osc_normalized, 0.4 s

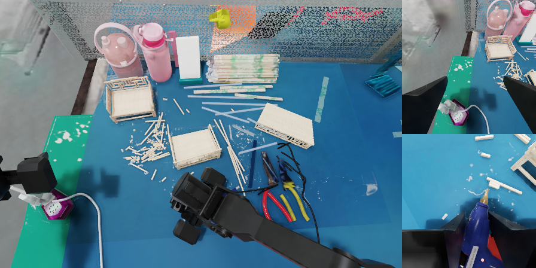R 270 40 22, 20 35 -91, 86 -51 0, 28. L 350 368 258, 73 2 -69, 3 -100 0, 86. Camera 200 19 720, 37 -2 -93, -6 -100 0

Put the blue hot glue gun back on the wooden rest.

[-0.005, -0.129, 0.225, -0.005, -0.001, -0.028, 1.00, 0.000, 0.000, 0.000, 0.000, 0.000, 0.000, -1.00]
